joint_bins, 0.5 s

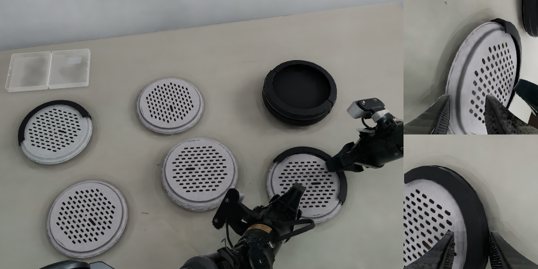R joints -32 112 -53 40 55 -77, 293 -348 34, 16 55 -82, 30 -82 -49, 33. L joints -70 132 -82 -84 -21 -26, 217 -219 38, 53 -55 -64, 42 -49 77, 33. Camera 7 -28 709, 50 -8 -86, -16 -99 0

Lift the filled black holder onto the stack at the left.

126 135 127 130 124 122 87 127 125 132 135 128 120 85
